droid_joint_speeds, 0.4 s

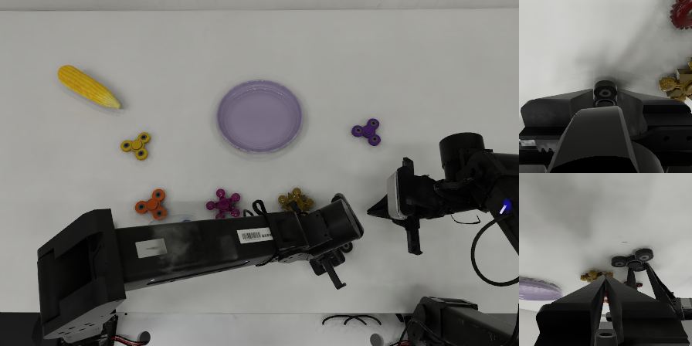R joints -3 73 46 -59 -37 -87, 206 -216 62, 7 61 -79, -99 11 0, 0. L joints -71 112 76 -28 -3 -6, 155 -127 15, 18 -39 -90, 90 44 -1, 27. Camera 4 -6 700, 41 1 -91, 0 -100 -1

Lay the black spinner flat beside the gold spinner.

[0.05, -0.07, -0.06, 0.03, 0.00, 0.07, 1.00, -0.01, -0.06, 0.00, -0.02, -0.02, -0.02, 0.52]
